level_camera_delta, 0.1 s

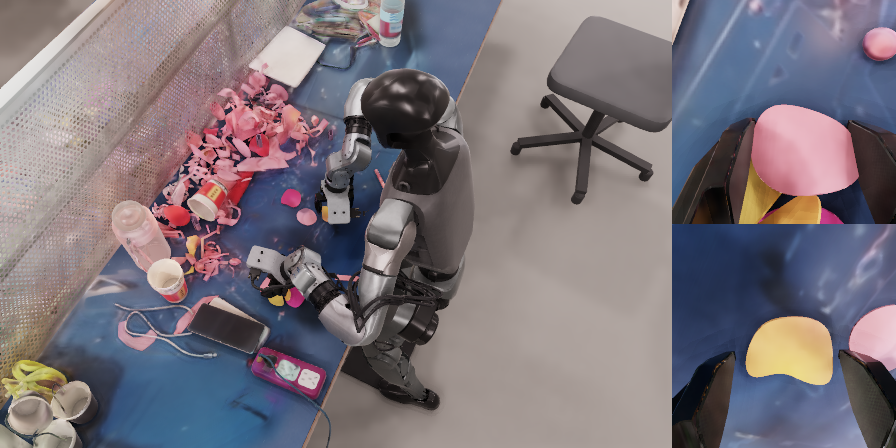R -17 1139 765, -10 100 0, -99 -10 -8, 57. L -162 1146 574, -54 82 16, 26 -1 96, 50. Camera 1158, -1 84 54, 100 1 0

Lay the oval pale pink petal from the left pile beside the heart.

R500494500500500500499 L501495500500500499491
